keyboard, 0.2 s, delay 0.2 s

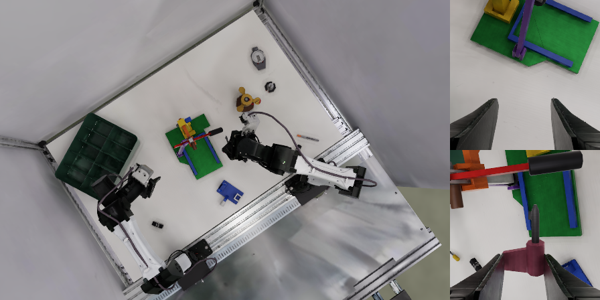R 15 1158 97, -61 69 39, 79 57 23, 34. L -254 1166 4, 54 55 63, 79 -7 -61, 42. Camera 1425, 0 100 8, 100 0 0

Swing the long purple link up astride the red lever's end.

R> a20 r5 s13 k1 q2 j2 x34 L> d5 f1 w11 i2 e3 l1
